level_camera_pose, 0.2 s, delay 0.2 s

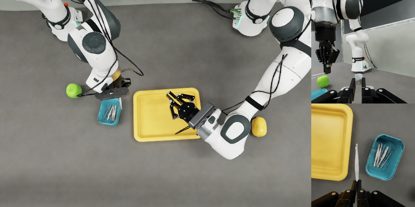R -197 873 377, 1 100 -1, -98 0 -17, 6. L 26 854 346, -71 -7 70, 70 0 72, 15. Camera 1053, -4 94 34, 100 4 0
R451718344501600499402500483006 L506714337429493570570500572015

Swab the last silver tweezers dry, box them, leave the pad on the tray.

R434741339501600505401500512000 L511717335436545563570500572000
